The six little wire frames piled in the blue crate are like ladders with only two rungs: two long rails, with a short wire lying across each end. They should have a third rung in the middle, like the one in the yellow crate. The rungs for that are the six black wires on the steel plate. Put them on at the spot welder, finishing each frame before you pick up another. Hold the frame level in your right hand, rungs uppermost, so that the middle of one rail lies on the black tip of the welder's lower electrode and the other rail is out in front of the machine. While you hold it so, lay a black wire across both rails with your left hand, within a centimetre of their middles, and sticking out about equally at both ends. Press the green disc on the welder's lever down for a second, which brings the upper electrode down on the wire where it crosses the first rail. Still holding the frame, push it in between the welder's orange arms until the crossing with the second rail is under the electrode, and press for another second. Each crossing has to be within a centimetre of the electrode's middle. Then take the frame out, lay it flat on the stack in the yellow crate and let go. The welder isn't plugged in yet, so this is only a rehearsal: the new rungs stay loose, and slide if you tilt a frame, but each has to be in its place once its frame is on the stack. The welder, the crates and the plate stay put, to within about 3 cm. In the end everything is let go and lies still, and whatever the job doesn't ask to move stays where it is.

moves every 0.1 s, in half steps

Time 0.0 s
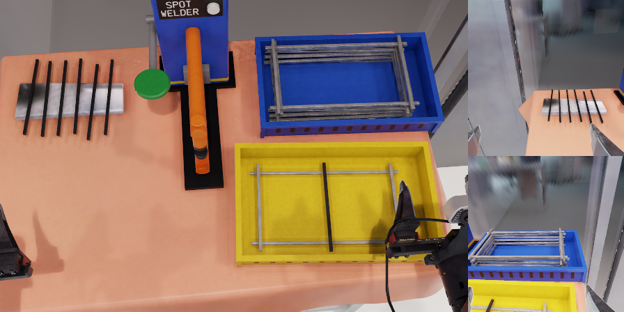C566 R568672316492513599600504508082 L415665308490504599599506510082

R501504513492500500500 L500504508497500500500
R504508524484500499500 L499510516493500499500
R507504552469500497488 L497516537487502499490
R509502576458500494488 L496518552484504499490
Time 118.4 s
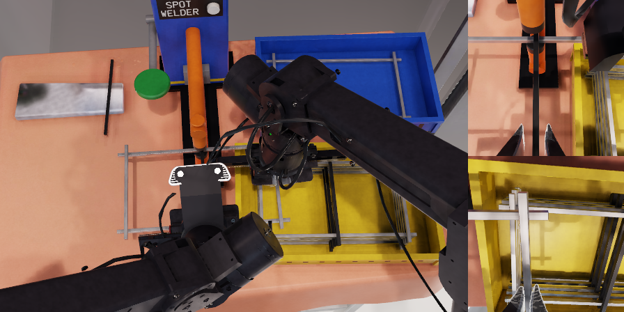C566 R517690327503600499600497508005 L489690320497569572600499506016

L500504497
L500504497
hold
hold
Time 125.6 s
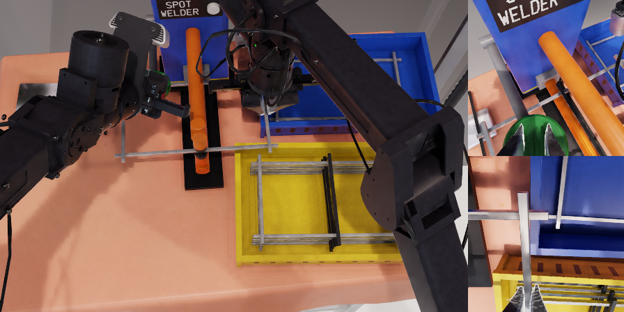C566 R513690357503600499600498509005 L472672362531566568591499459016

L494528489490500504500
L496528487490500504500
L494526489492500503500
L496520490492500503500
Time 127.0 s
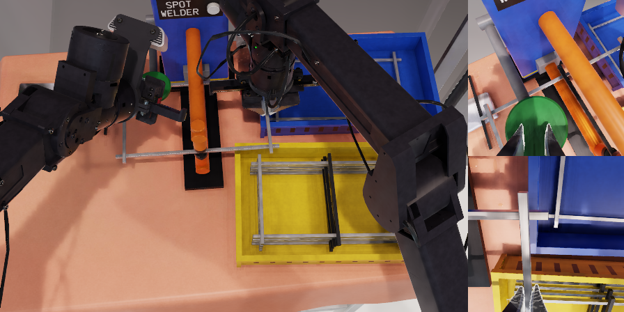C566 R514690356504600500600496509005 L469673358528573562591499459016

R503490438 L448468507511484494500
R498494411 L424476506513476496500
R493492397500500508496 L422504513513470496500
R491494398501500510496 L435524523516468496500
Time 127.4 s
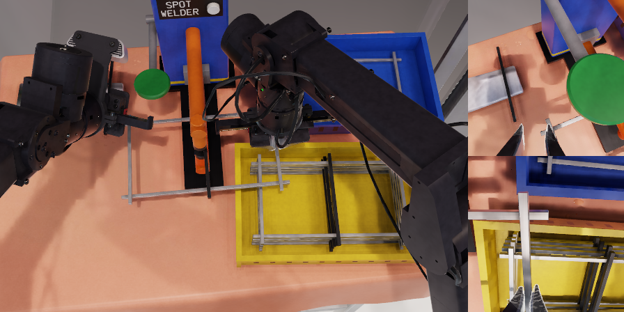C566 R517689339506600500599494510005 L455680355518577562596499473016

R495496397500502508496 L459530538521470493500
R497498395499502507496 L470532547524472493500
R517500412499502507496 L478538548523474494500
R535500431499502507496 L478536548524474496500
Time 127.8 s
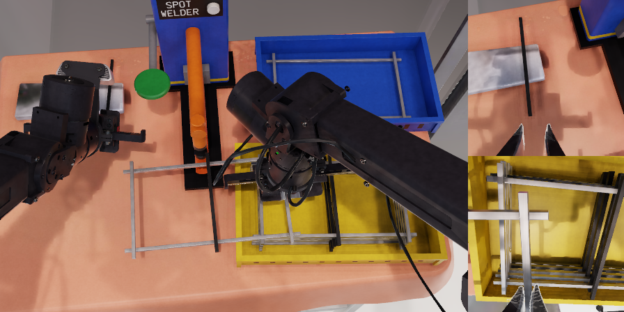C566 R519688321506600501599494511005 L448694356508577563599500487016

R566502464497504506496 L485514547524480496500
R589504490497502506496 L490494547525484494500
R603506504 L499470544524490493500
R602506505497496506496 L504460538523494494500
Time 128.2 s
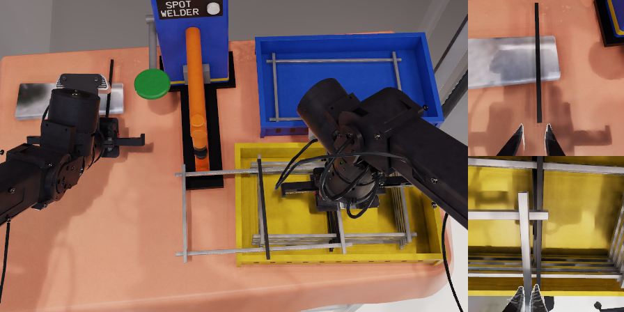C566 R541689318506600501600494506005 L445703357502576565600501496016

R596510511497496506496 L504456535521498496500
R593514517497496506496 L504456535521498496500
R584520527497500506496 L506458534520498494500
R572524535499504507496 L506458534520498494500
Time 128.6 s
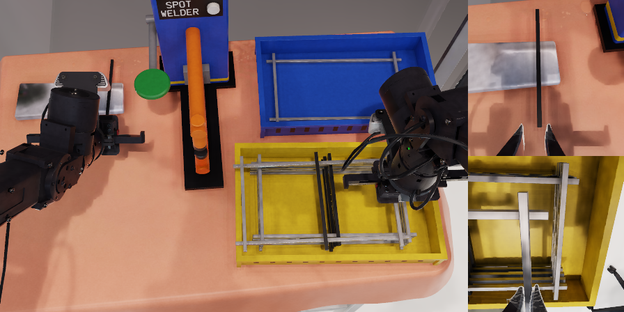C566 R561691322507600501600493503005 L445702359502574567600500497016

R545524531499502510496 L506464528517498497500
R524520521497502508496 L503472520511498497500
R500512508497498508496 L501484510507500499500
R490506504497498508496 L501492504
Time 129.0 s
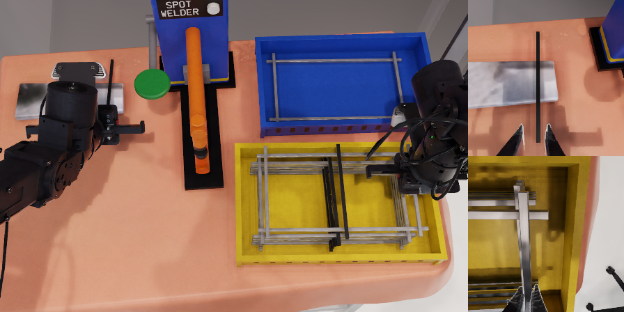C566 R568694325507600500600493501005 L445698362502570572600499498016

R486502503499498510496
R486502500499500510496
R486502500499500507496
R486502500499498507496
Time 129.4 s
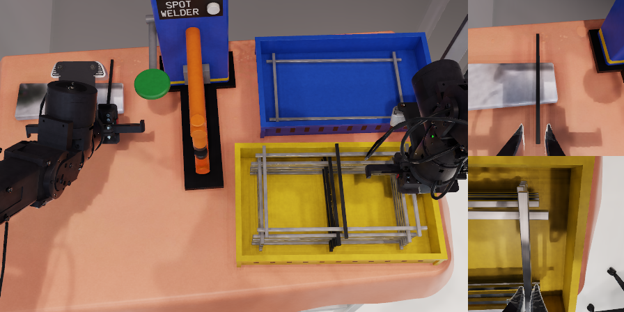C566 R567694326505600500600495502005 L445698362502570572600499498016

R489502500499500507496
R493500501
hold
hold
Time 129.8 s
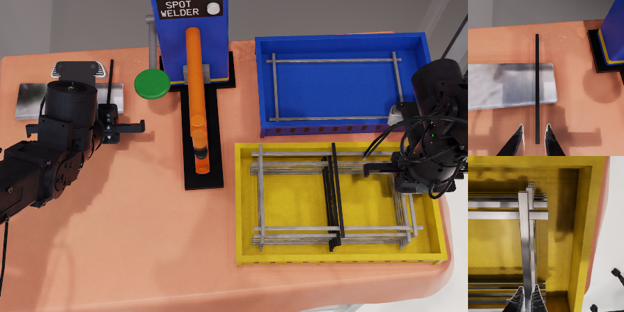C566 R566694326503600500600497502005 L445698362503570572600499497016

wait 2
R501510499
R501518499
R501526499
R500528500
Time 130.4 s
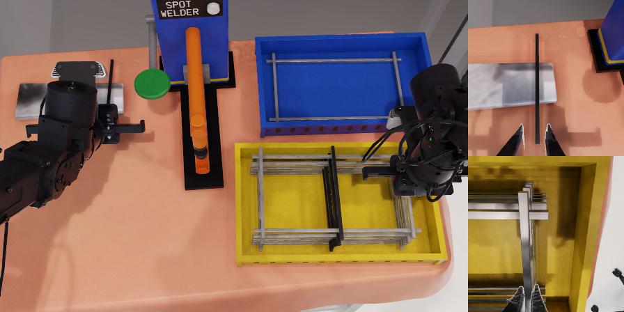C566 R566698326502600500600498502005 L445698362503570572600499497016

R500522500
R500516500
R500508500
R500504500
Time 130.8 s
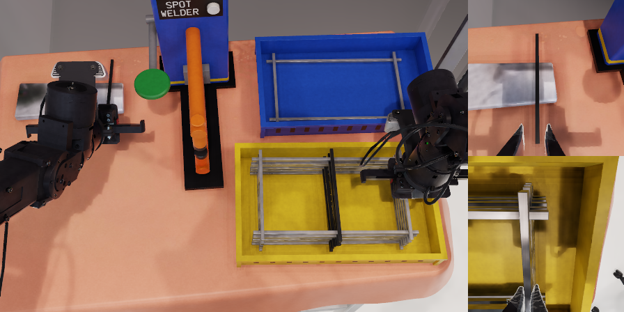C566 R566700326502600500600498502005 L445698362503570572600499497016

R500502497499498499518
R500500497499498499518
R501500499499500499513
hold
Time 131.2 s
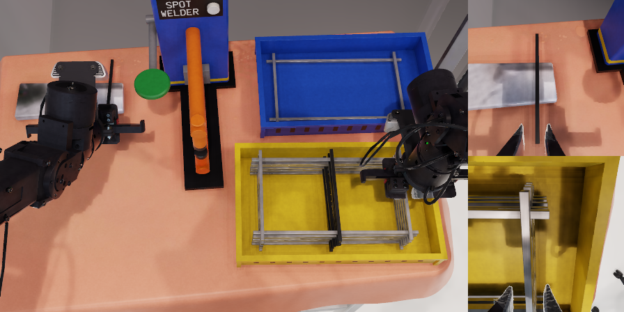C566 R566700326502600500600498502021 L445698362503570572600499497016

hold
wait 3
R500484500
R500470500
R503452508
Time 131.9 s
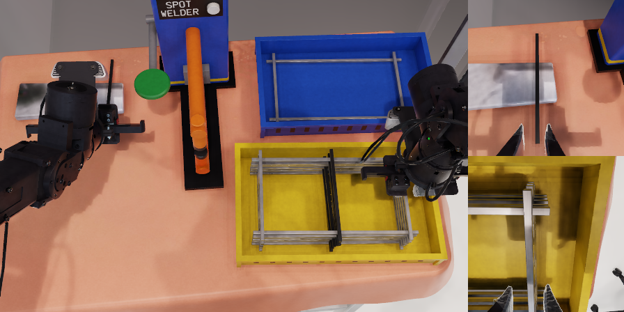C566 R566697326502600499600498502022 L445698362503570572600499497016

R506440517
R513464552
R520494579
R527518606499498501500
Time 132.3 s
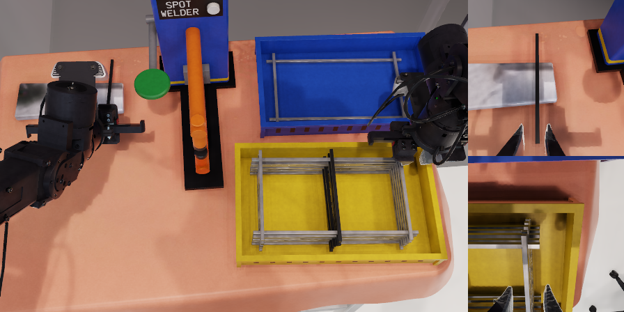C566 R569691339502600499600498501022 L445698362503570572600499497016

R529520619
R529522627
R526522624500496500500
R524520614
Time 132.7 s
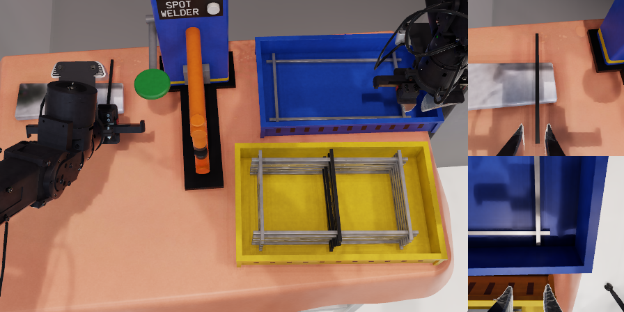C566 R574696364503600500600497503022 L445698362503570572600499497016

R526518605
R519512572
R513508541
R506500514
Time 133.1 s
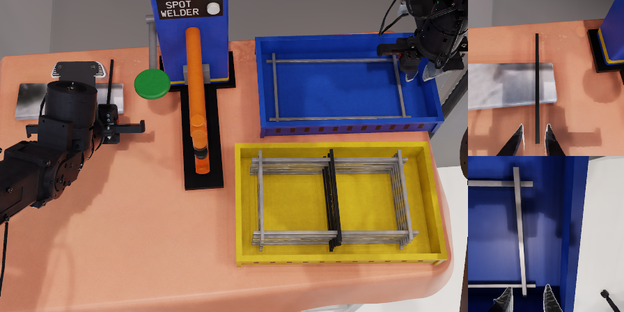C566 R577699378503600499600497503022 L445698362503570572600499497016

hold
hold
hold
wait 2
R499506504 L500508503
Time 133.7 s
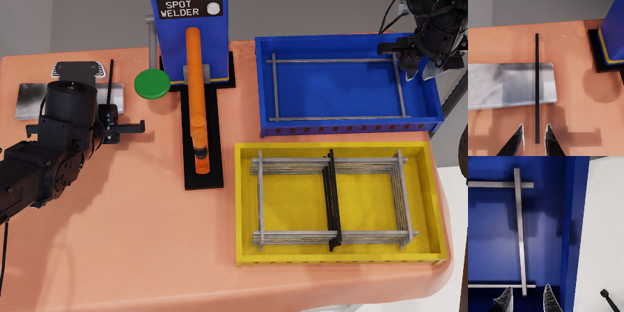C566 R577699378502600499600498503022 L445698362503570572600499497016

R496512507 L500516508
R487530513 L500538520
R482544518501502501500 L497554528
R483550517 L499554530
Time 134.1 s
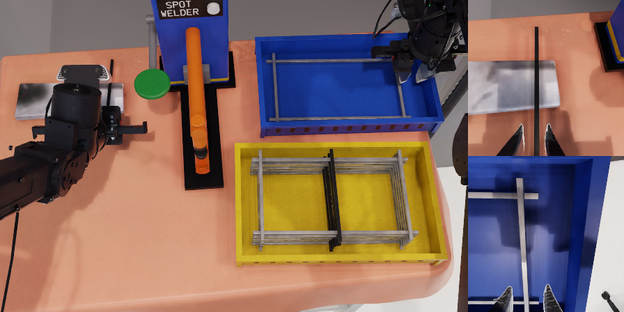C566 R576704380502600499600498504022 L445704364503570571600499498016

R487548513 L500548525
R494540509 L501540516
R499534504 L501532510
R499522504 L500522506
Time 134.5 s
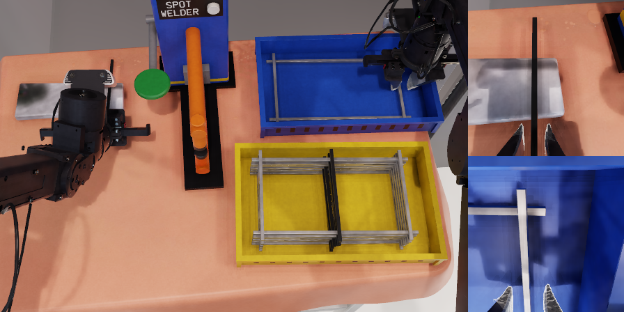C566 R575712381502600499600498504022 L445712368503569572600498498016

R499516504 L499520501
R500508503 L500512500
R500506500 L500506500
R499502499500502500478 L499504499499500501485
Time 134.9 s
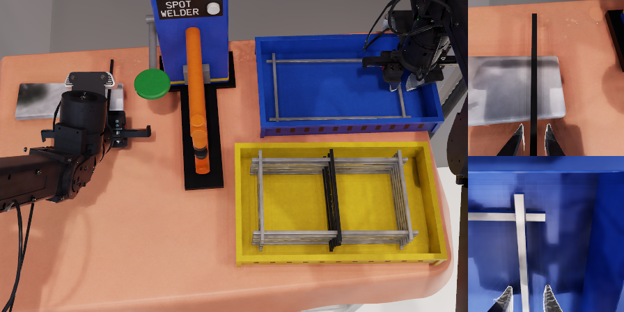C566 R575713381502600499600498503015 L445713368503569572600498498010

R497500500500502500478 L499504499499500501485
R499498501500502500491 L499504499
hold
L499504499
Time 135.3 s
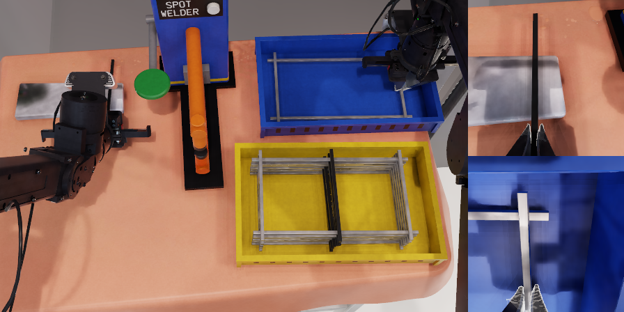C566 R575713381502600499600498503005 L445713368503569572600499497005

hold
hold
hold
hold
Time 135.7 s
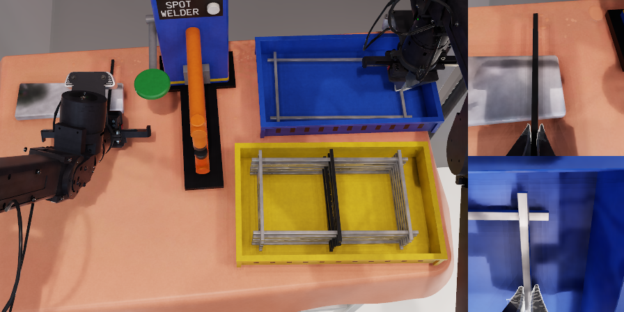C566 R575713381502600499600498502005 L445713368503569572600499497005

R500496500 L500496500
R500490500 L500490500
R500460500 L499476499
R501434499 L499462499
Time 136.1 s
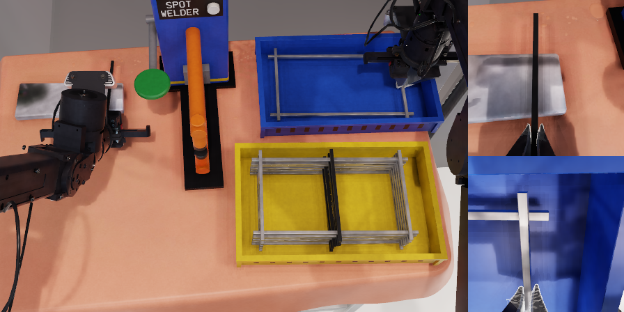C566 R575709382502600499600498502005 L445712367502571571600499497005

R499414490 L500440494
R497406480 L501426487
R494426446499498501496 L506428463503498497497
R491450418 L507436445501496499497
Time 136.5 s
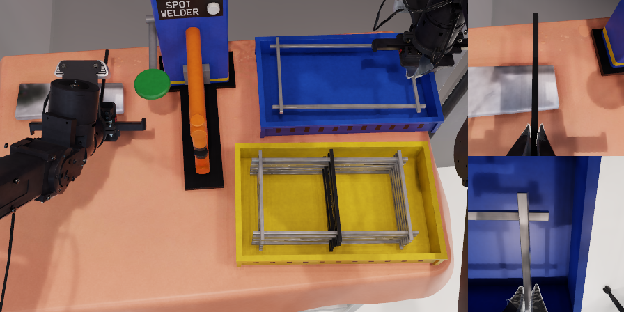C566 R575695374502600497600498502005 L445699363502570572600499497005

R486472395503496500496 L507442425
R481482386507494501496 L505442415499494499497
R481484377508494500496 L508440412499492499497
R483482378508496500496 L510442411499492499497
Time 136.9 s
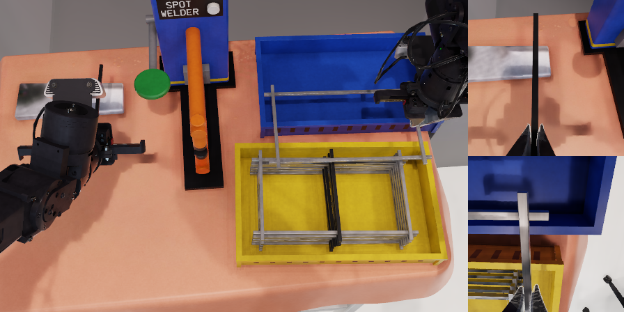C566 R571691349502600497600498505005 L447687347501570572600499499005

R480484378506496500496 L515452408499492499497
R477488376 L522460407499492499497
R453490386 L538472408499492499497
R430490397503498500496 L546482411499492499497
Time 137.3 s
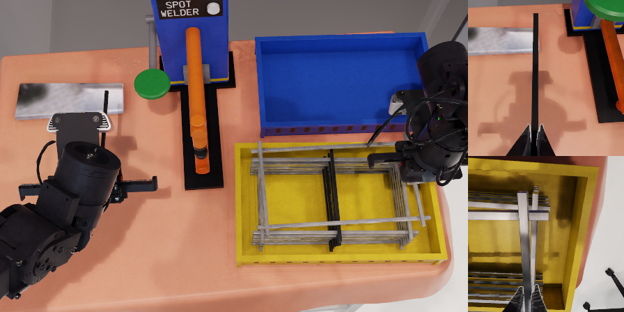C566 R564688325502600499600498508005 L455679329500570571600499501005

R397494434 L556498418499492499497
R378496464 L561508425500492500497
R366500490 L565518438500492500497
R366500505501506501496 L565522449501492499497
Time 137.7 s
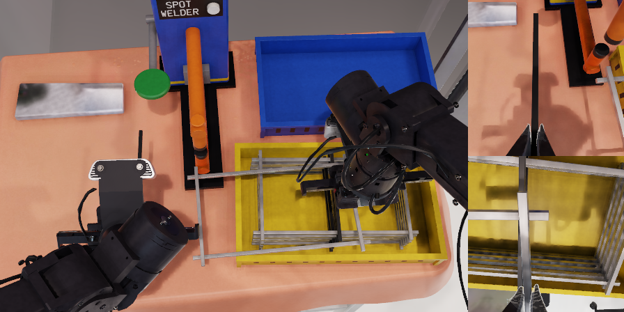C566 R540688319502600499599498511005 L468682315499571570600500501005

R373500509501506501496 L556518463503492497497
R381500509501506501496 L547512470504492499497
R415500506 L528506483504492499497
R446502503 L516502490504494499497
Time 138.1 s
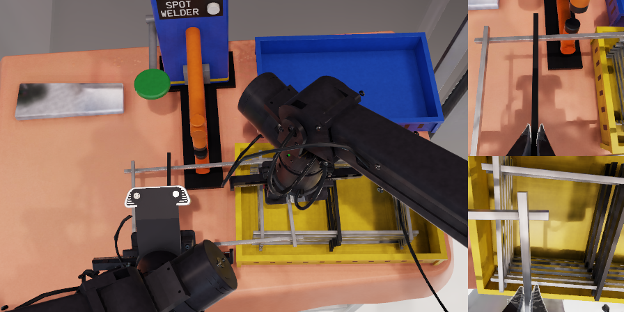C566 R520688320501600500600499509005 L477685309499571570600499502005

R479500501 L504498499504494499497
R493500501 L501496501
L497494503
L497494503
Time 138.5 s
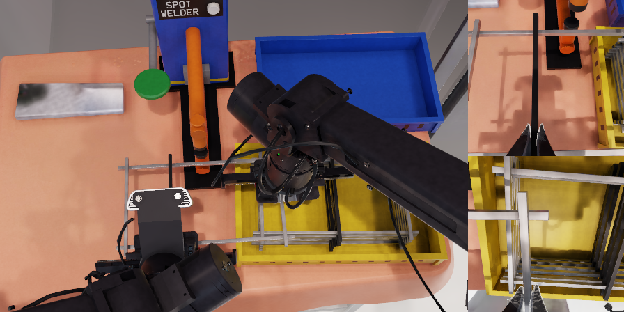C566 R518688320501600499600499508005 L477685309498571570600499504005

L497494503
L497494503
L497496503
hold
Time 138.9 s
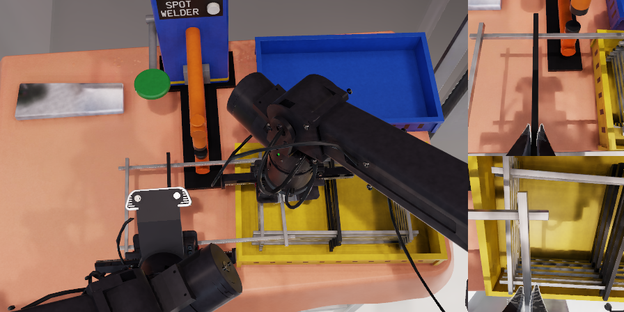C566 R518688320502600500600498508005 L477685309498570571600499504005

hold
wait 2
R500500514 L509506508
R497500528 L520512517
R497500534499498499496 L538520530
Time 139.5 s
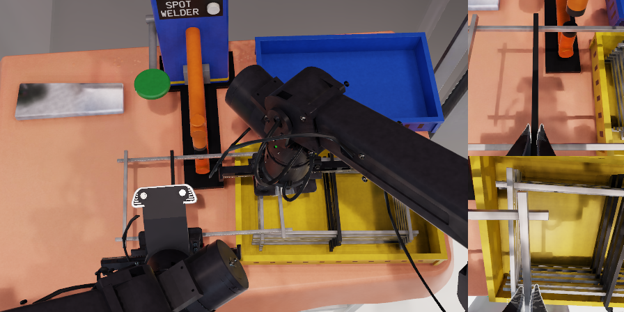C566 R517688324502600500600498507005 L479686311497570571600500505005

R499498533 L552522538
R500502517 L552518535
R501506504 L547514527
R500512500 L527514513
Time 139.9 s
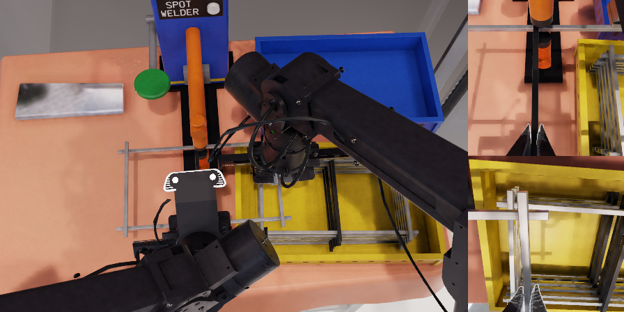C566 R517688327503600500600497508005 L487690317496569572600499506005

R499520499 L513516504
R499514499 L506514500
R500506500 L503512497
L503510497
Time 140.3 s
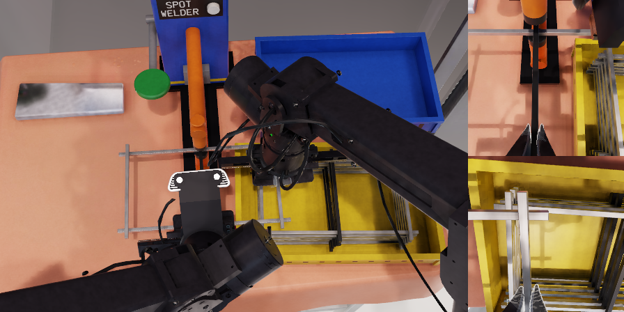C566 R517690327503600499600497508005 L488691318496569572600499506005

L503506497
L503506497499502499514
L501506499497502500512
L501504499497502500508
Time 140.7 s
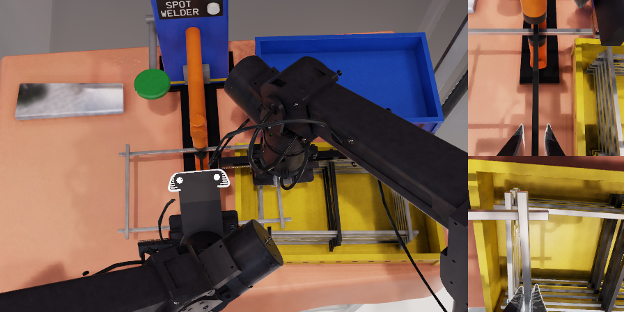C566 R517690327503600500600497508005 L488691318497569572600499506015

L503504497
L503504497
L501502499
hold
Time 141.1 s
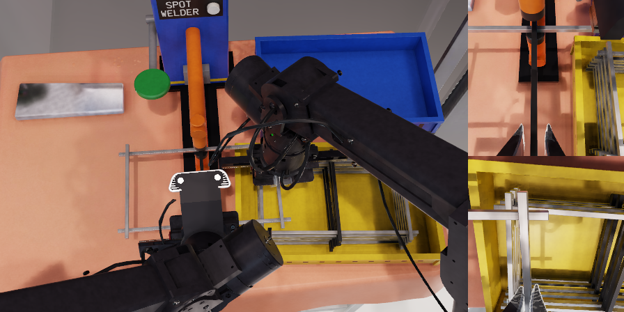C566 R517690327502600499600498508005 L489692318497570572600499505016

hold
hold
L500484500
L500468500
L475446497500508500500
